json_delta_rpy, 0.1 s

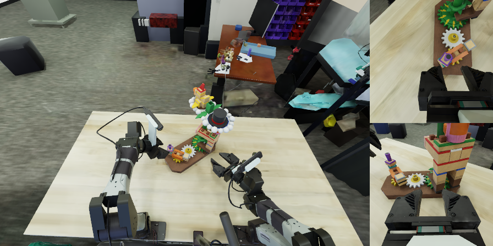R 319 -92 132, 79 59 -19, 60 -80 0, 47. L 348 182 164, 44 -55 -71, -78 -63 0, 45. Camera -58 76 865, 63 1 -78, 4 -100 2

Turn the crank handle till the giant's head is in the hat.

{"right": {"grip": 0.49}, "left": {"position": {"x": 5.7, "y": -2.9, "z": -3.3}, "rotation": {"roll": 0.3, "pitch": -0.7, "yaw": 0.2}}}
